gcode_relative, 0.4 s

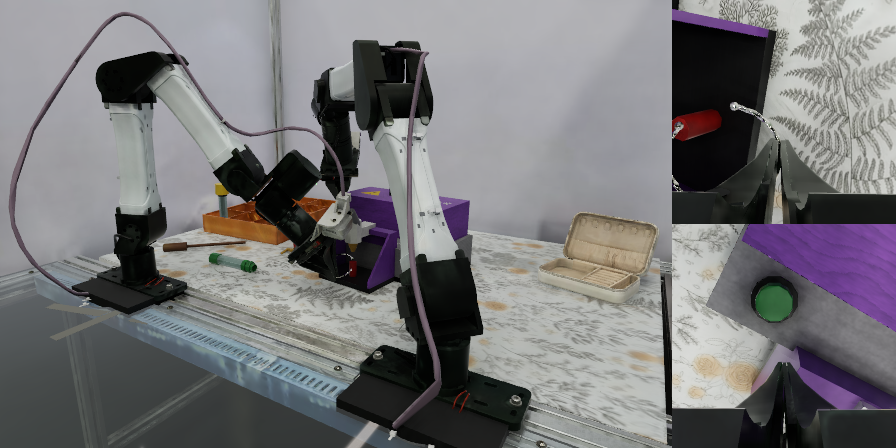R 332 52 142, 43 17 -89, 39 -92 2, 0. L 194 -19 36, 37 -62 -69, -90 -5 -43, 4. Camera -482 -471 350, 81 53 -26, 55 -84 -1

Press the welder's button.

T1 G91 G1 X0.5 Y0.3 Z-0.3 A0.0 B0.1 C0.0 S0.0
T2 G91 G1 X-22.3 Y-1.7 Z7.8 A-0.2 B1.7 C0.5 S0.0
